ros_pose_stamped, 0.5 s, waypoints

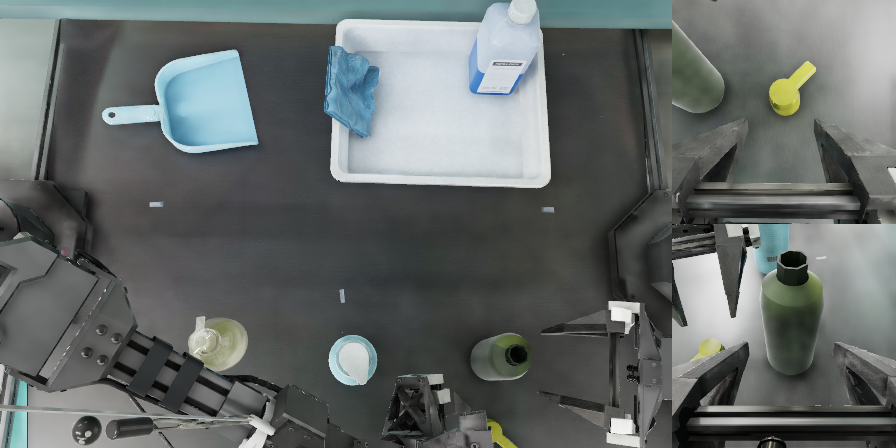R -129 -236 92, 10 91 -41, 99 -11 0, 64. L -213 -144 47, 11 -70 -70, -99 -9 -6, 50. Camera -160 5 803, 26 1 -97, 2 -100 -1
right_pose: {position: {x: -0.1291, y: -0.2359, z: 0.0917}, orientation: {x: -0.624, y: -0.561, z: -0.405, w: 0.364}}
right_gripper: {position: 0.0637}
left_pose: {position: {x: -0.2130, y: -0.1441, z: 0.0468}, orientation: {x: 0.673, y: -0.631, z: 0.303, w: 0.239}}
left_gripper: {position: 0.0502}

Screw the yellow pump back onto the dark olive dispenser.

right_pose: {position: {x: -0.1279, y: -0.2361, z: 0.0912}, orientation: {x: -0.624, y: -0.561, z: -0.406, w: 0.363}}
right_gripper: {position: 0.0646}
left_pose: {position: {x: -0.2162, y: -0.1538, z: 0.0380}, orientation: {x: 0.692, y: -0.578, z: 0.336, w: 0.272}}
left_gripper: {position: 0.0494}
